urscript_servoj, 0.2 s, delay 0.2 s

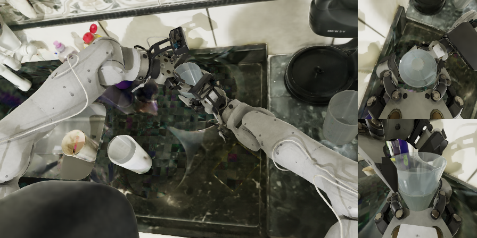R joints 0 -61 -23 -75 -5 -7 -29, 592 31 95, 57 82 5, 82 -57 0, 91. L joints 148 73 -141 -59 -24 -39 -26, 590 11 149, 24 -66 -71, -94 -34 0, 94. Camera 148 -212 844, 38 31 -87, 12 -95 -28
servoj([0.0059, -1.0606, -0.3933, -1.3094, -0.0798, -0.1198, -0.5143]) # right
rq_move(63) # right
servoj([2.5842, 1.2707, -2.4592, -1.0377, -0.4215, -0.6887, -0.4462]) # left
rq_move(56) # left

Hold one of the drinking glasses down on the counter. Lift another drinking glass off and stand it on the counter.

servoj([0.0059, -1.0598, -0.3944, -1.3115, -0.0800, -0.1185, -0.5152]) # right
rq_move(100) # right
servoj([2.5497, 1.2724, -2.4642, -1.0219, -0.4701, -0.7091, -0.4979]) # left
rq_move(94) # left
